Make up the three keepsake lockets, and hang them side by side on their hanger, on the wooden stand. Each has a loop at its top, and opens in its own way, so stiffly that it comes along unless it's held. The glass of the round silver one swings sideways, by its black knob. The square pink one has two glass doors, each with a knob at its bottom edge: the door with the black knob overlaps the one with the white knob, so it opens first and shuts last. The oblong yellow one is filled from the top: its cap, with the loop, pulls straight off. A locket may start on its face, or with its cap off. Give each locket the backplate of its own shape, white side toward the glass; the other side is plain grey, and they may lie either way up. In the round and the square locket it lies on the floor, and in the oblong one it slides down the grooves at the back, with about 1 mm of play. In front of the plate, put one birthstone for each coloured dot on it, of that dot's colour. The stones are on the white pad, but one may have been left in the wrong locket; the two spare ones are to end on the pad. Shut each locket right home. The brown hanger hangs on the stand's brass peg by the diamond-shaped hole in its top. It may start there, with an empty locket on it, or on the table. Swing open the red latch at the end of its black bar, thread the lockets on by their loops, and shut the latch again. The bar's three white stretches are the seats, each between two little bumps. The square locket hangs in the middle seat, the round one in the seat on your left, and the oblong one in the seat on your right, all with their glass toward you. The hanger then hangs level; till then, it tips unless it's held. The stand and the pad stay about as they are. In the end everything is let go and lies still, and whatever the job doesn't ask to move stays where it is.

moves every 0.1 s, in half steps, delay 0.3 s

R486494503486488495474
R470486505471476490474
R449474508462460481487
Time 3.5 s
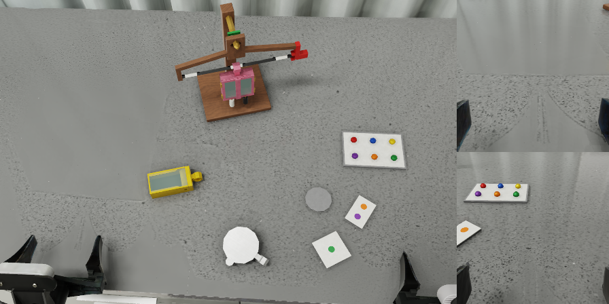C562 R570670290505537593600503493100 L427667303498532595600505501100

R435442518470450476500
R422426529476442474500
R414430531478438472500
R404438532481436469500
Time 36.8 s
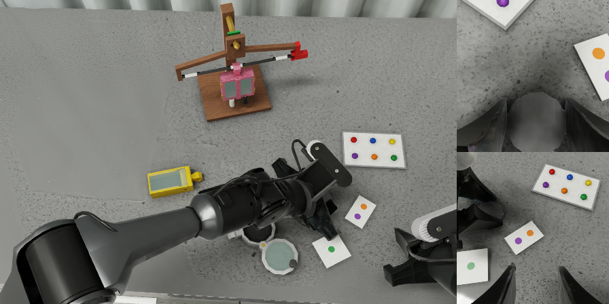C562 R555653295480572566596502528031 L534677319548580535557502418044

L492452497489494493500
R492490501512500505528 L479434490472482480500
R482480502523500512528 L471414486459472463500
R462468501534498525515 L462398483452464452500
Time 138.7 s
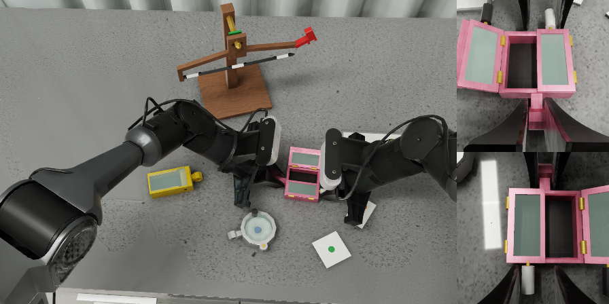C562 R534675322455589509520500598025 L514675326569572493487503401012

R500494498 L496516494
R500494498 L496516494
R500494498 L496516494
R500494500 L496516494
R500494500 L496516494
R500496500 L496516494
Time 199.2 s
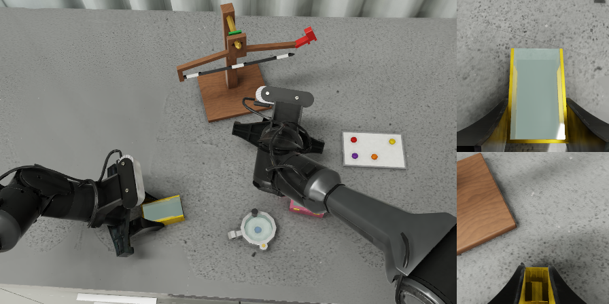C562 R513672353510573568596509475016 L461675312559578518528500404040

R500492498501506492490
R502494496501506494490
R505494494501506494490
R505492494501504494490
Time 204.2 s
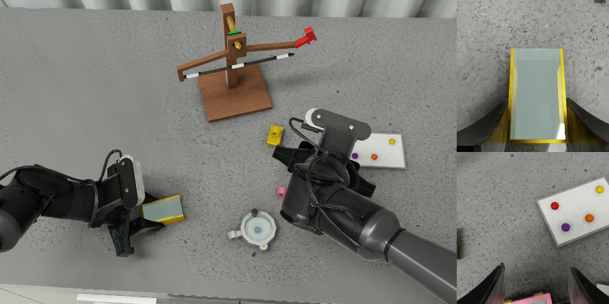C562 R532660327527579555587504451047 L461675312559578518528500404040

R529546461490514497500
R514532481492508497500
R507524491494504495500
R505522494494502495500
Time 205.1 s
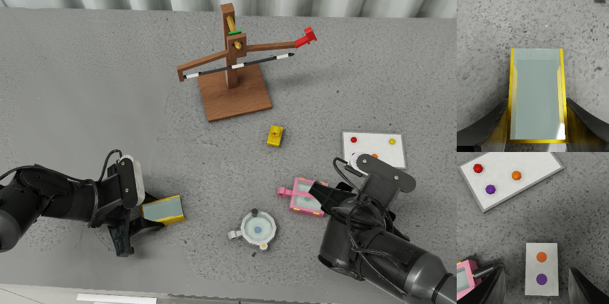C562 R543667312531583547579505439047 L461675312559578518528500404040

R500506500
hold
hold
hold
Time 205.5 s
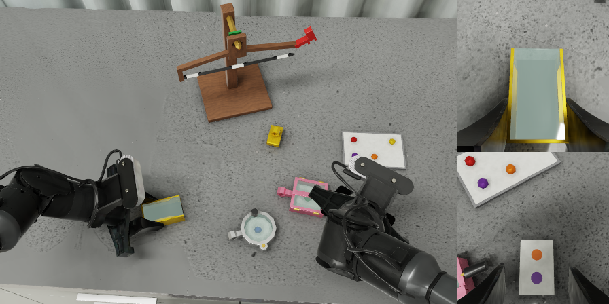C562 R543669312533583545579502439047 L461675312559578518528500404040

hold
R500512502
R500524500
R498532502
R496534502
R494530504
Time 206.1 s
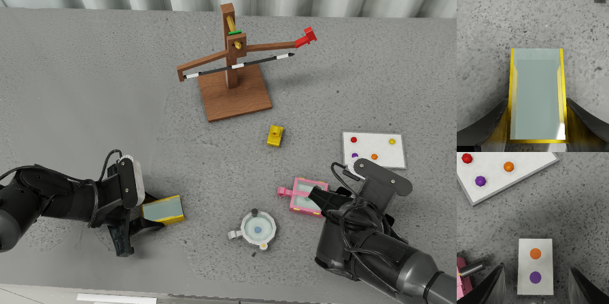C562 R544671311533583545579501438047 L461675312559578518528500404040

R496526504
R496520504
R498516502
R498508502
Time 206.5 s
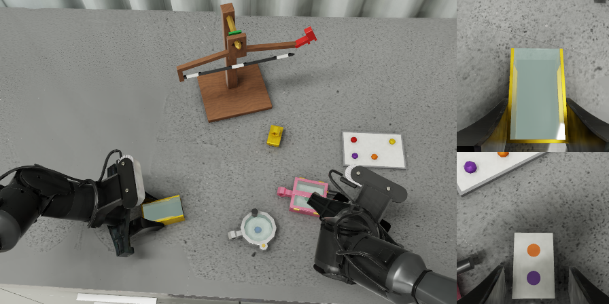C562 R544676311534583545579501438047 L461675312559578518528500404040

R498504502
R498504500
R498504500
R498504500
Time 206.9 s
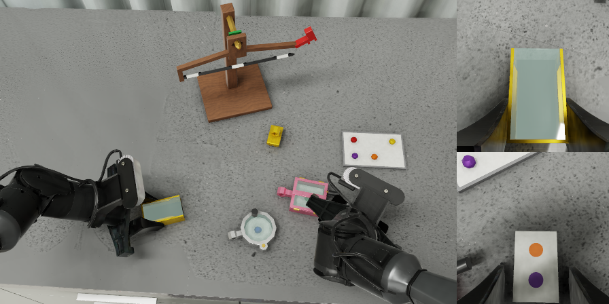C562 R544678311533583545579502439047 L461675312559578518528500404040

R496504500
R496504500
R498504498
R498504500
R498504500500500502480
R498504498498500502480
R498504498498500502490
R496504498
R496504496
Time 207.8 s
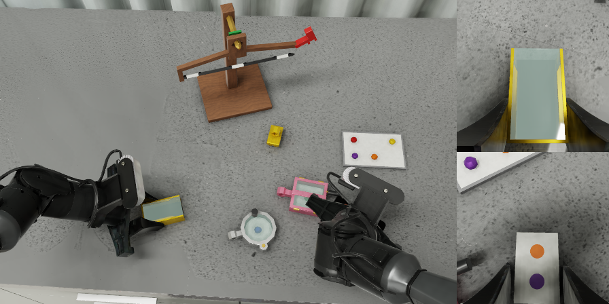C562 R544678312533582546579502439035 L461675312559578518528500404040

R498504496
R498504498498500502506
R498504498
R498504496
R500502496
R500502496
R500504496
R500504498
R498502498
R500478496
R500452496
R492430499500490502500
R492410503502478498500
R480416506504456496500
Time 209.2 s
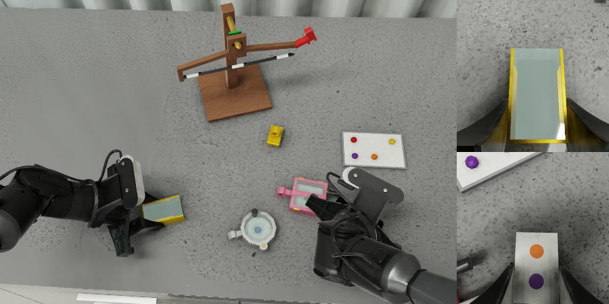C562 R543678312533583546580502440032 L461675312559578518528500404040

R469428509504440496500
R449440510504428498500
R431446516506422501500
R417450519506418503500
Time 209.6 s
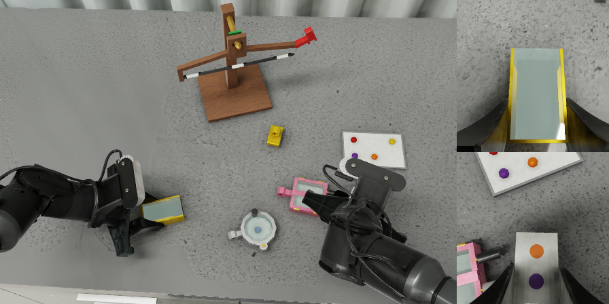C562 R540669312525584549588501453032 L461675312559578518528500404040

R407452520508416505500
R400456523508416505500
R394460523509416507500
R388466526509416509500
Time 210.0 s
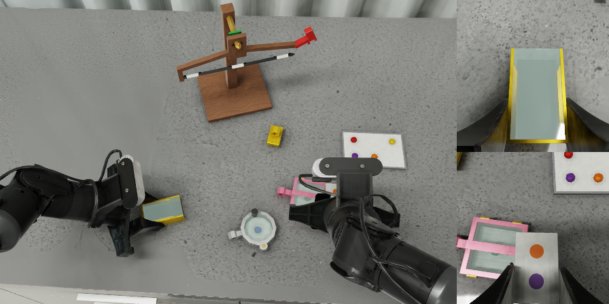C562 R531665312505585553600499493032 L461675312559578518528500404040

R386472526509416509500
R384476526511418511500
R382474526511418515500
R384476528511420517500
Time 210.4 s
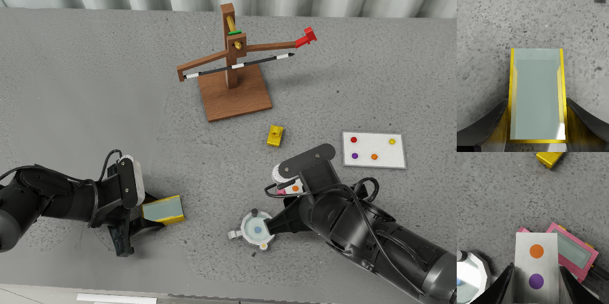C562 R517664313482586547592499539032 L461675312559578518528500404040

R388476530512420519500
R394480529512422519500
R402484524511424517500
R413488519509426517500
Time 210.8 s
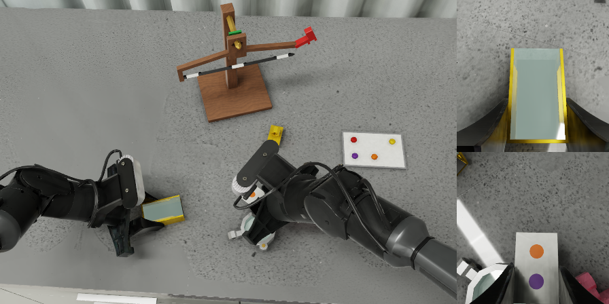C562 R502668314463588530564501577032 L461675312559578518528500404040

R423488515507426517500
R439482511506438518500
R450474506504450520500
R462462503502472520500
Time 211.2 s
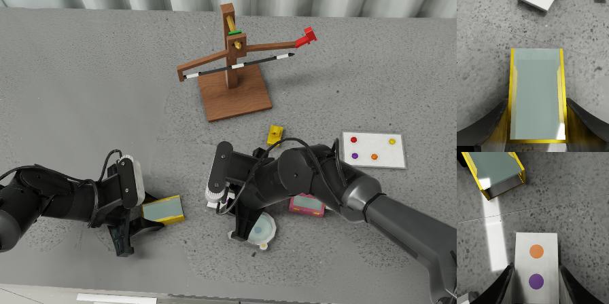C562 R490675317452587510523502597032 L461675312559578518528500404040

R472460498500488518500
R478458496499498516500
R479458494499500514500
R481458494497502514500
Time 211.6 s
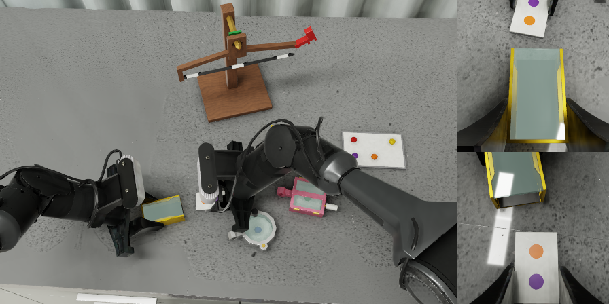C562 R486678320449586498496500600032 L461675312559578518528500404040

R481458494497502514500
R482460496499502514500
R484462499501502512500
R488468503503502510500
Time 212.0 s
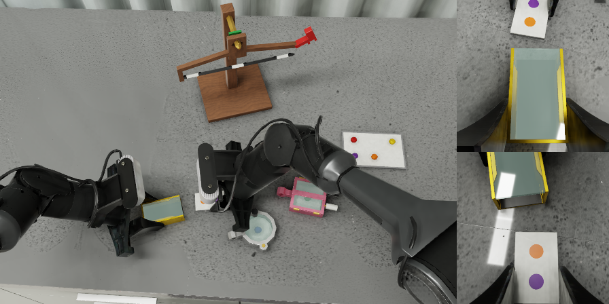C562 R486678320449586497495501600032 L461675312559578518528500404040

R494474502502502506500
R496484500
R500494500
hold
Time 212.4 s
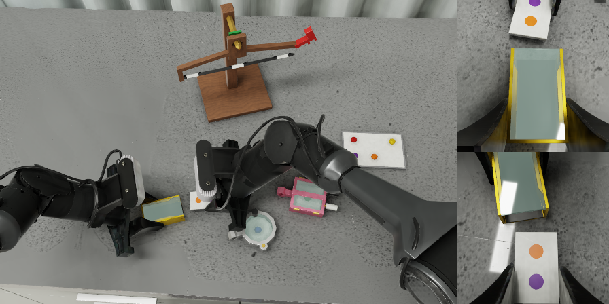C562 R484675319445584496496502600032 L461675312559578518528500404040

hold
hold
R496504498500500496500
R492510495501500492500
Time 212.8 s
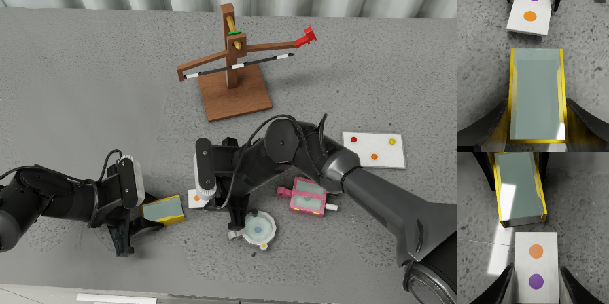C562 R483673319444583497496501600032 L461675312559578518528500404040

R489514493501500488500
R489520491503498484500
R494518497503500486500
R500518500501500490500
R502518502499500494500
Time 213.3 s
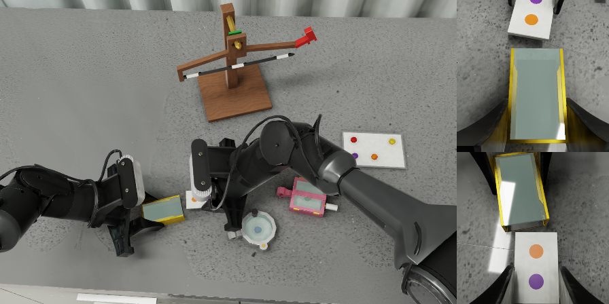C562 R482673318446584498496501600032 L461675312559578518528500404040

R504516506
R504516506
R504516506
R502512506
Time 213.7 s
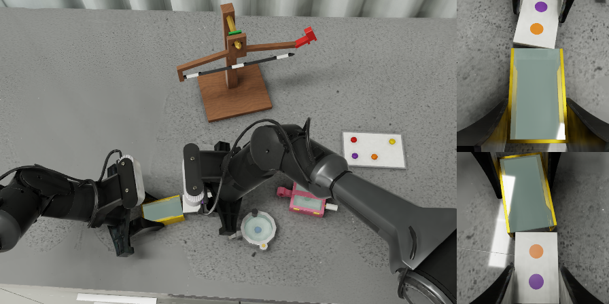C562 R481673317449586498496501600032 L461675312559578518528500404040

R502508504
hold
hold
hold
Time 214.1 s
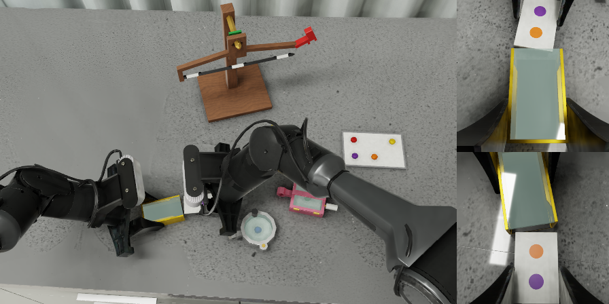C562 R481675317450587497496501600032 L461675312559578518528500404040

R498502498
R494506497
R494504497
R494504497
R496502496
R497500492
R497500490
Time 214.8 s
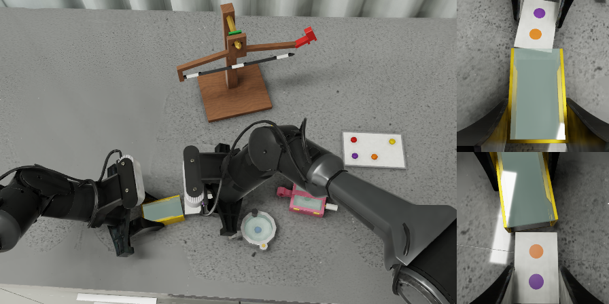C562 R481676317451587497496501600032 L461675312559578518528500404040

R499500488
R499498492
R498496496
R496492498
R496492498
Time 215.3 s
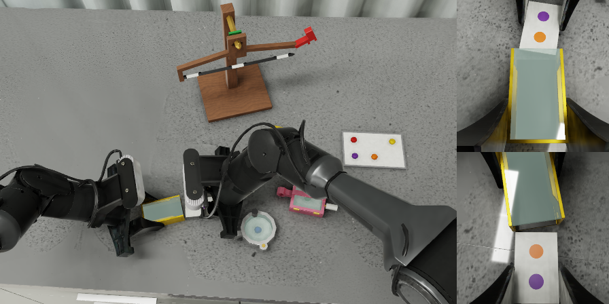C562 R482677316452587496495502600032 L461675312559578518528500404040

R496492498
R498492500
R498494498
hold
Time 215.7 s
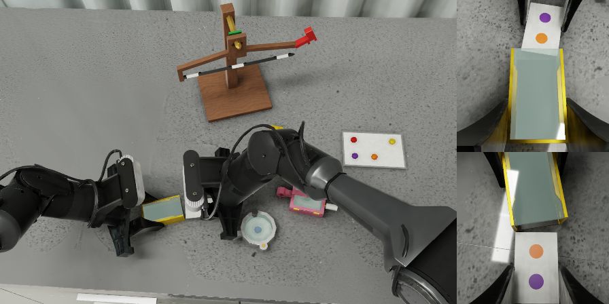C562 R481677316452587496496502600032 L461675312559578518528500404040

hold
hold
hold
R496500500
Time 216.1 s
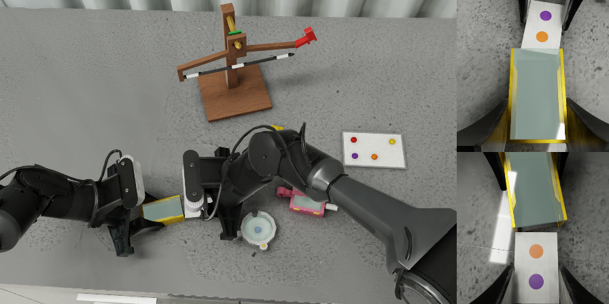C562 R481676316451587497496501600032 L461675312559578518528500404040

R494500499
R490500499
R488500499
R486500499502498500500
R484502499502496500500
R482502502502490500500
R482504504502486500500
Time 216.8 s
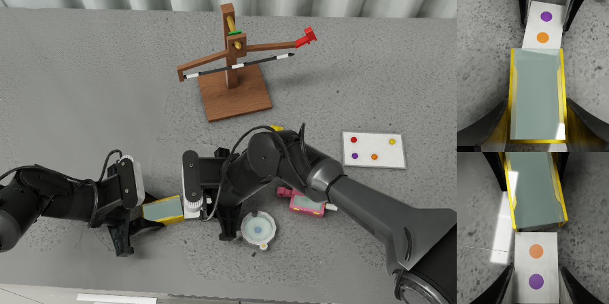C562 R481676316451587497496501600032 L460676312559578518527501404040

R482506504500482500500
R482506504498480502500
R482508504498482502500
R482506502498482500500
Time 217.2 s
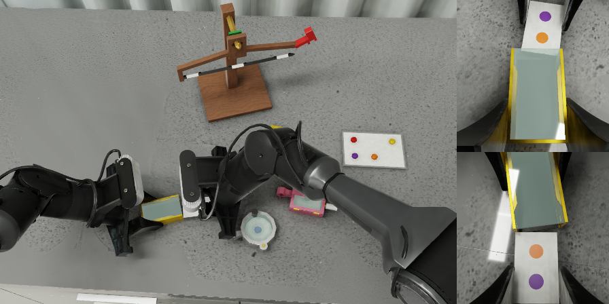C562 R481676316452588497494500600032 L460676312559578518528501404040

R488506497496486500500
R494504497496492500500
R498506496496494500500
R500506496
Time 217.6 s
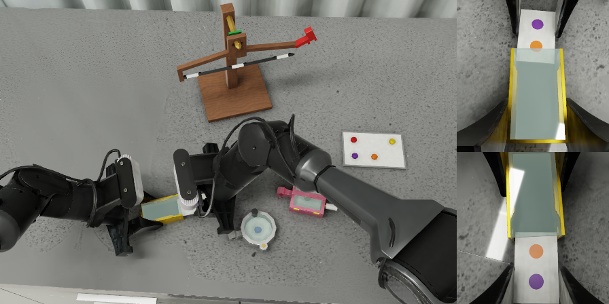C562 R478677318452587493484499599032 L460676312559578518528501404040

R494506495496496500500
R490502495
R486502497498496502500
R484502495
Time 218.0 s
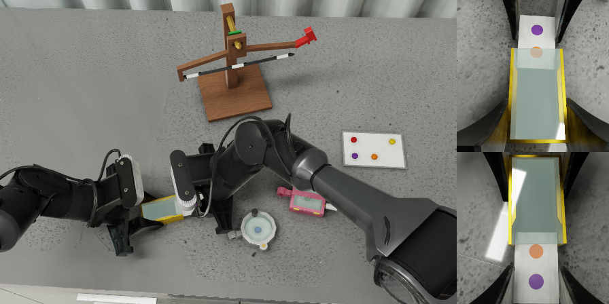C562 R477677318452587492482499598032 L460675312559578518528501404040

R486500497
R492500497
R496500496
R496500498
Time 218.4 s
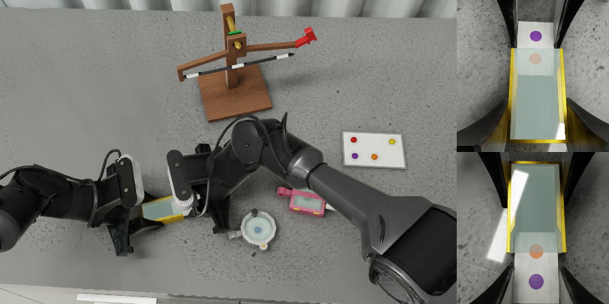C562 R476677318451587491480499598032 L460675312559578518528501404040

R498500498
hold
R498500498498500500514
R498500498498500500510
R498502498498500500505
hold
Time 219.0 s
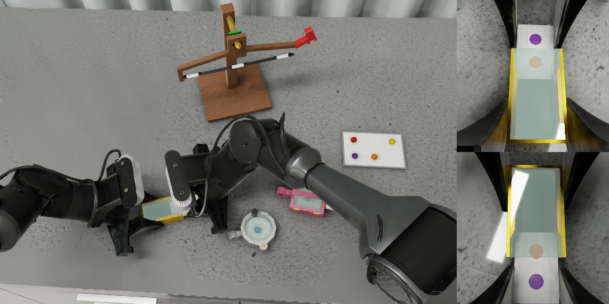C562 R475677318451587490480499598035 L460675312559578518528501404040

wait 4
R508476501
R516454503
R535444507502512504481
R554440518504524506481
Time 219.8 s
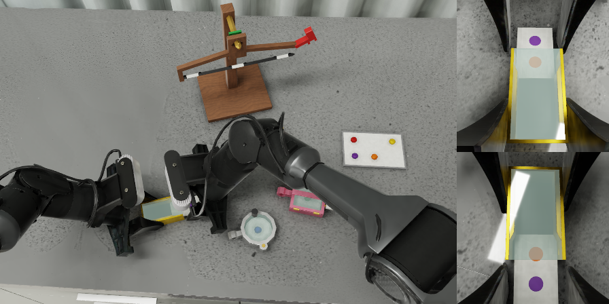C562 R475677318451586489479500598043 L460675312559578518528501404040

R591450530505540510490
R618462540505550512500
R639472550507556513500
R645478556507554511500
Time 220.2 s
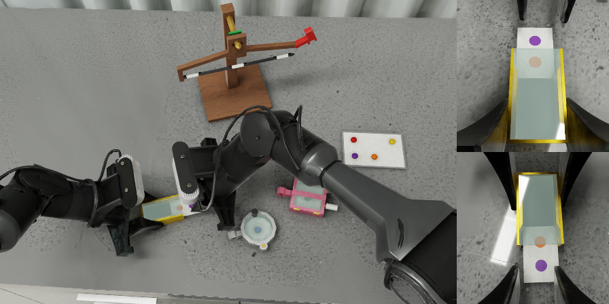C562 R480670317449586491485501599025 L460676312559578518528501404040

R647486556509550511500
R649492554507546509500
R651500551507544509500
R651504549507544509500
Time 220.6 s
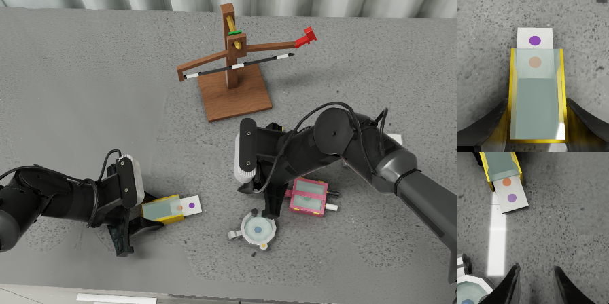C562 R501665323444582508514501599024 L460676312559578518528501404040

R653510547507546509500
R653514547505548510500
R644522544503550510500
R636528541503550512500
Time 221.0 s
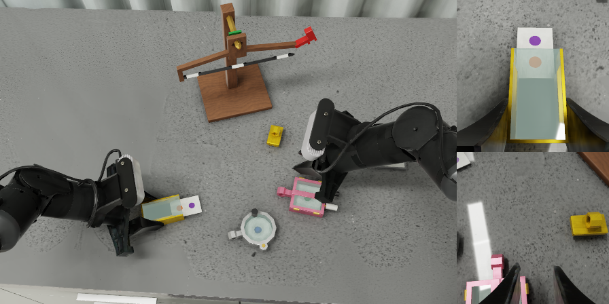C562 R525663330443578525539499592024 L460676312559578518528501404040

R607532531503546510500
R582534523503540510500
R545530512499526506500
R523524506496514504500
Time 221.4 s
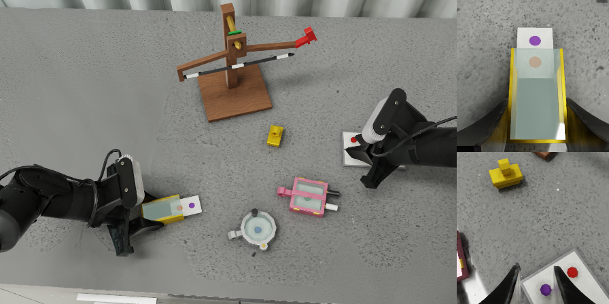C562 R548665338448574543563499578024 L460676312559578518528501404040

R508520501496504502500
R506520499
R506520498
R504522498494502501500
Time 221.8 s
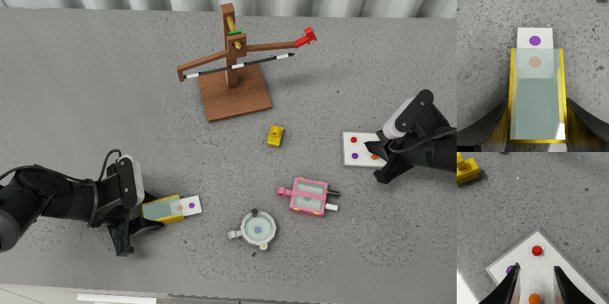C562 R555667340452571552573499568024 L460676312559578518528501404040

R504518498
R502510500
R500504500
R500502500
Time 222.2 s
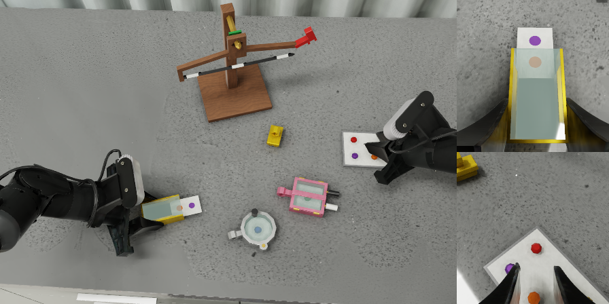C562 R555668340452572551573500568024 L460676312559578518528501404040

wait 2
R500512498
R500524496
R500534496
R502536496
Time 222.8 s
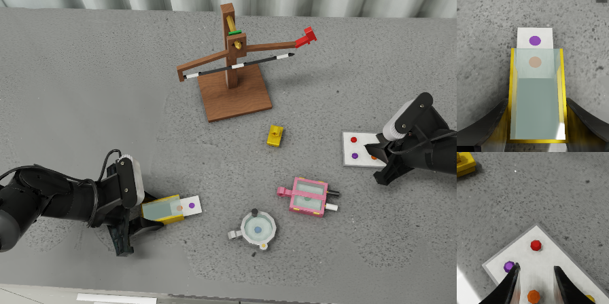C562 R555669340453572551574501568024 L460675312559578518528501404040

R500530498
R500524498
R498518498
R498516498
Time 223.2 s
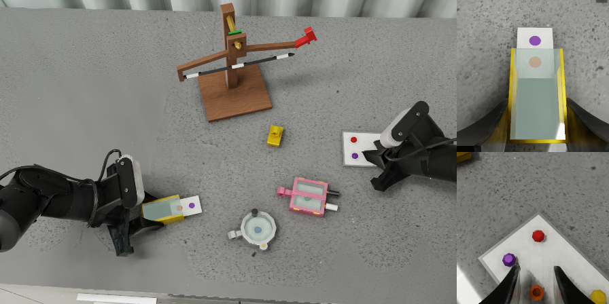C562 R555675339453572550574502567024 L460675312559578518528501404040

R496510498
R498508496
R498508494
R497508492
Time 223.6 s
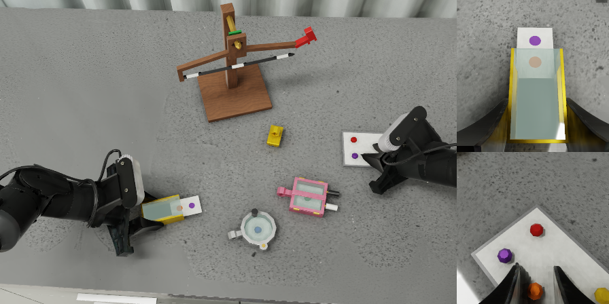C562 R556677340453572552575501567024 L460675312559578518528501404040

R497508492
R497508492
R498508494
R498508494
R498506494
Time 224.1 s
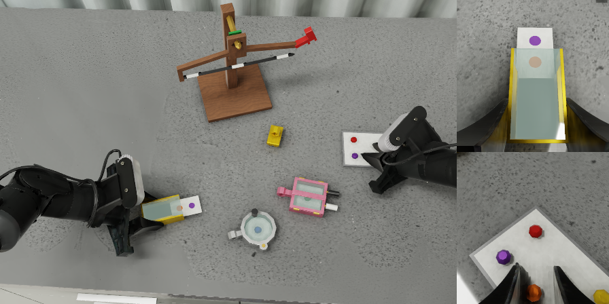C562 R556677340453571552574500567024 L460675312559578518528501404040

R498506494
R498506494
R498506494
R498506494
R498506494
R498504496498498500476
R498502496498498500476
R494502495498498500490
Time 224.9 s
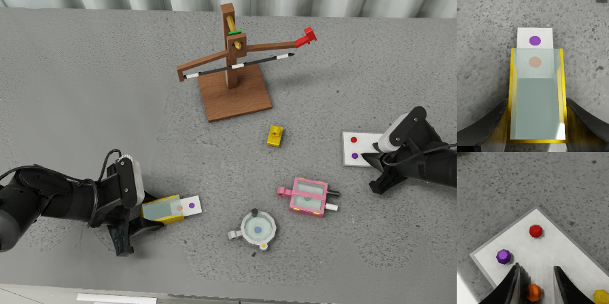C562 R556677340453571552574500567024 L460675312559578518528501404040

R494502495498496500491
R494502495498496500491
R494502495
R494502495
